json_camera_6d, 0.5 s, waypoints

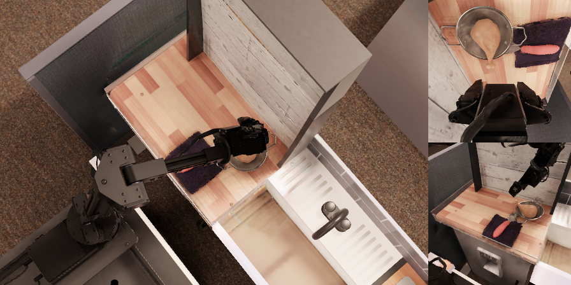R 34 -26 1180, -28 -15 95, -86 48 -18, 50. Camera 1255, 0 -24 -97
{"arm": {"position": [0.034, -0.026, 1.180], "rotation": [0.427, 0.866, 0.259, -0.860, 0.478, -0.178], "gripper": 0.050}}

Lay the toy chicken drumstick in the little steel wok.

{"done": true}
